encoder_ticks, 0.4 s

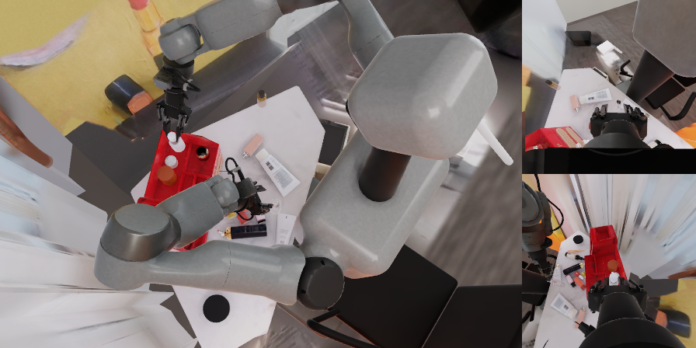R joints 48 72 -95 74 69 -16 -55, 513 92 296, -13 49 -86, 97 25 0, 29. L joints 118 65 -51 -128 -54 0 15, 205 55 185, -24 -44 -87, -87 49 -1, 51. Camera 59 294 1422, 16 -22 -96, -81 -59 0
2593,2871,965,2887,2830,1870,1420,29,3394,2784,1464,586,1429,2052,2217,51

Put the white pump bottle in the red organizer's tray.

2579,2874,961,2872,2822,1886,1417,0,3404,2787,1467,579,1436,2058,2204,50
